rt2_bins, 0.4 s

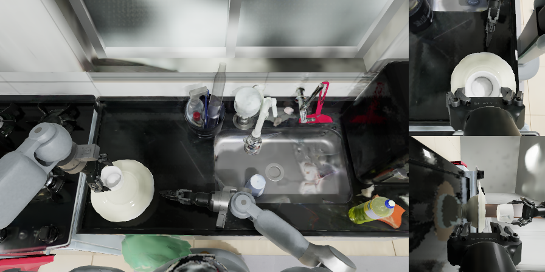R 315 151 72, 13 99 -4, 0 4 100, 45. L 343 314 182, 0 -24 -97, -100 -3 1, 82. Camera 69 -18 1132, 42 2 -91, 1 -100 -1

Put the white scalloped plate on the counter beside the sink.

0 132 160 125 129 128 128 144 128 141 164 128 129 128 152
